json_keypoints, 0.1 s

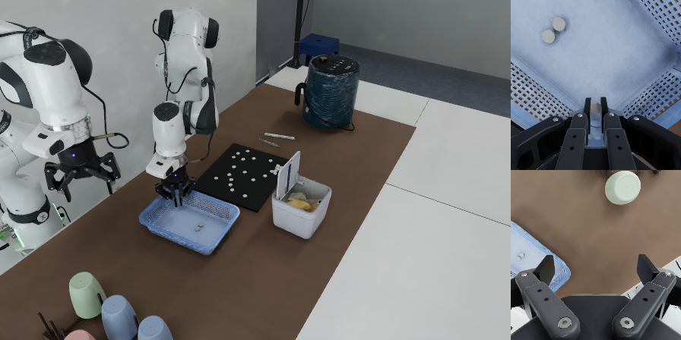R 430 -444 321, 0 0 -100, -66 -75 0, 88. L 405 -147 59, -3 1 -100, -65 -76 1, 13. Camera 1109 -836 943, -40 68 -62, 85 52 1
{"right": {"points": [430.7, -443.9, 440.7, 465.5, -403.6, 320.5, 394.8, -484.7, 320.9]}, "left": {"points": [408.2, -147.8, 179.0, 394.2, -159.0, 59.2, 415.8, -134.1, 58.8]}}

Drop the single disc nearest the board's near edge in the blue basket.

{"right": {"points": [430.4, -443.8, 440.8, 465.2, -403.5, 320.6, 394.5, -484.6, 321.0]}, "left": {"points": [411.1, -155.4, 178.4, 404.7, -163.2, 58.4, 417.7, -148.0, 58.4]}}
